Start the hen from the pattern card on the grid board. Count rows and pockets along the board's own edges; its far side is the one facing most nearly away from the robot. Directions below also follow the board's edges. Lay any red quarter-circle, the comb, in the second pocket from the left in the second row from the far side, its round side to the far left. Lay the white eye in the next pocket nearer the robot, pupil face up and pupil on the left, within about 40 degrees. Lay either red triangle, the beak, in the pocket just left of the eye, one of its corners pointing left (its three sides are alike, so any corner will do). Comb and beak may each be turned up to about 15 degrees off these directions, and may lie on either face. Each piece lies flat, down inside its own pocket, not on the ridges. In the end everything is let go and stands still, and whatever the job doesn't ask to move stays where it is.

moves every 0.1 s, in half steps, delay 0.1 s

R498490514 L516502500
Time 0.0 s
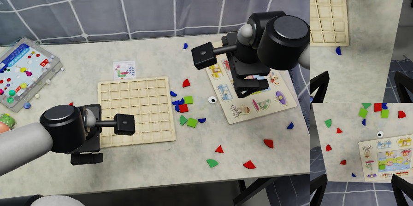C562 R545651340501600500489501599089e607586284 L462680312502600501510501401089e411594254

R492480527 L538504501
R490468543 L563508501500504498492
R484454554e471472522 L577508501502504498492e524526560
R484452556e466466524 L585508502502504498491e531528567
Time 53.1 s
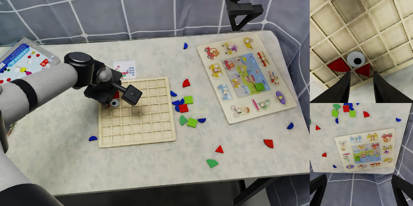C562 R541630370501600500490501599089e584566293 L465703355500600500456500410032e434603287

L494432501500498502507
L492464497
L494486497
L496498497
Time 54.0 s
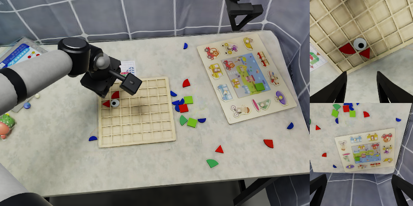C562 R541630370501600500490501599089e584566293 L465692356500600500456500410040e432596286

hold
hold
hold
hold
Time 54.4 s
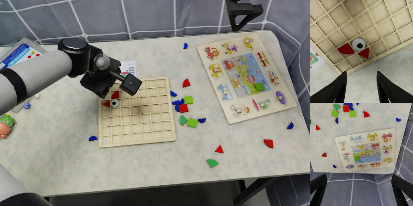C562 R541630370501600500490501599089e584566293 L464692356499600500457500410040e432596286

hold
hold
hold
hold
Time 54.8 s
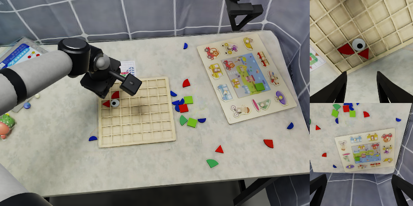C562 R541630370501600500490501599089e584566293 L464692356499600500457500410040e432596286

hold
hold
hold
hold
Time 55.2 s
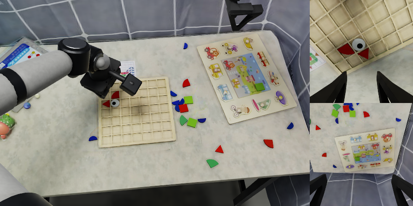C562 R541630370501600500490501599089e584566293 L464692356499600500457500410040e432596286

done
